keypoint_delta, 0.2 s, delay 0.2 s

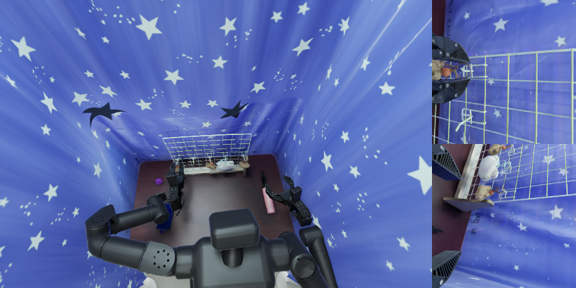R 294 1061 377, -39 34 85, 91 0 41, 108. L -250 1058 465, -11 30 95, 99 0 11, 29. Camera 1316, -2 87 49, 100 2 0

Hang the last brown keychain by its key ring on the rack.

R500500500495500498504500502 L500502504486501497515501501
